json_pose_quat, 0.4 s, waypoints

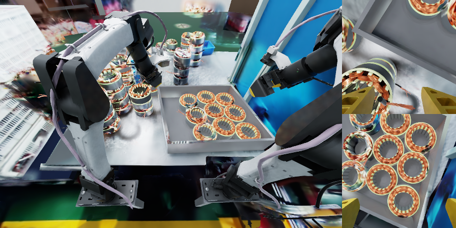R 276 -345 284, 42 21 -88, 42 -91 -1, 94. L 397 67 229, 20 -24 -95, -80 -59 -2, 48. Camera -75 1 567, 64 -2 -77, -2 -100 1
{"right": {"position": [0.276, -0.345, 0.284], "rotation": [0.058, -0.947, -0.208, -0.237], "gripper": 0.094}, "left": {"position": [0.397, 0.067, 0.229], "rotation": [0.063, 0.880, -0.446, 0.147], "gripper": 0.048}}

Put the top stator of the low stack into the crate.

{"right": {"rotation": [0.059, -0.947, -0.209, -0.238]}, "left": {"position": [0.385, 0.128, 0.199], "rotation": [0.091, 0.776, -0.615, 0.105], "gripper": 0.049}}
